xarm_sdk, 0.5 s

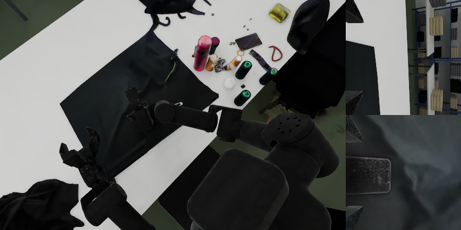R 500 -54 57, 40 -15 -90, -35 -94 0, 103. L 582 229 207, 95 -13 -29, -14 -99 1, 108. Camera 195 31 994, 18 -18 -97, -71 -71 0
right.set_servo_cartesian([500.0, -53.6, 57.2, -179.8, -25.5, -20.7])
right.set_gripper_position(807)
left.set_servo_cartesian([581.9, 229.3, 207.0, 178.9, -73.1, -6.9])
left.set_gripper_position(850)

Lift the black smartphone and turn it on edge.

right.set_servo_cartesian([500.8, -52.5, 45.5, -179.9, -24.8, -20.8])
right.set_gripper_position(801)
